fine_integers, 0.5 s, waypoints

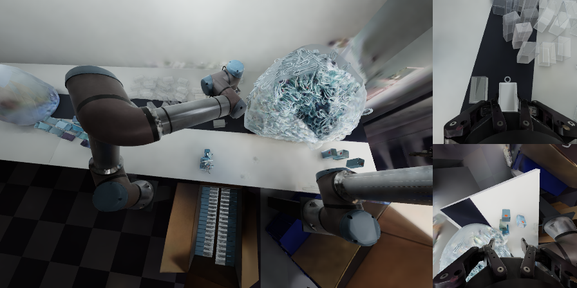R 259 -733 870, 22 61 -76, -94 34 -1, 67. L 559 68 707, -3 21 -98, 99 17 0, 43. Camera 82 12 1432, 31 8 -95, 10 -99 -5
25935,-73329,86988,-14513,20541,5217,6664,55871,6754,70709,-19177,-22710,-2060,4298

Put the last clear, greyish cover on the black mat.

25920,-73330,87011,-14520,20570,5237,6668,56819,7239,70176,-19077,-22773,-2052,283
